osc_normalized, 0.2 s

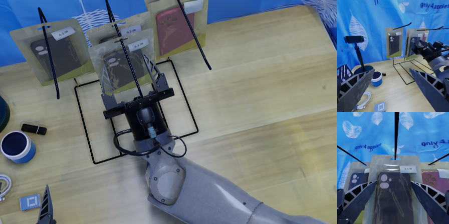R 493 68 218, 86 19 48, 22 -98 0, 72. L 277 269 183, 96 -18 -22, -19 -98 0, 82. Camera 103 37 859, 39 -6 -92, -14 -99 0

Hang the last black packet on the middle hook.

[0.031, 0.008, 0.002, -0.001, 0.002, -0.016, 0.22, 0.000, 0.000, 0.000, 0.000, 0.000, 0.000, -1.00]
